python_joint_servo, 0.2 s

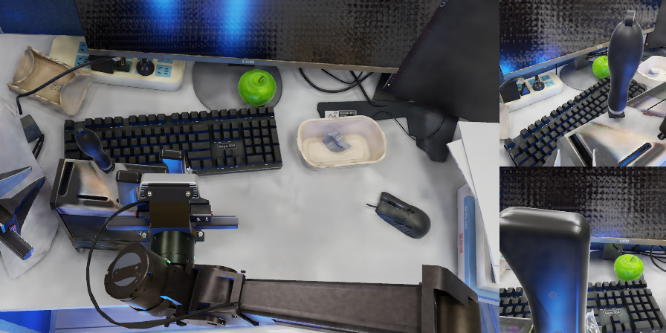R joints 75 93 64 -4 75 31, 263 17 248, 98 -3 -19, -3 -100 2, 30. L joints 7 38 37 -17 45 15, 256 210 269, 73 -63 -25, -65 -76 1, 21. Camera -5 4 870, 41 -14 -90, -7 -99 12
right.servo_j([1.317, 1.616, 1.122, -0.067, 1.303, 0.538])
right.gripper.move(0.030)
left.servo_j([0.125, 0.668, 0.641, -0.302, 0.794, 0.264])
left.gripper.move(0.021)

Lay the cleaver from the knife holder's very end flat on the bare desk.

right.servo_j([1.317, 1.606, 1.139, -0.090, 1.285, 0.533])
right.gripper.move(0.000)
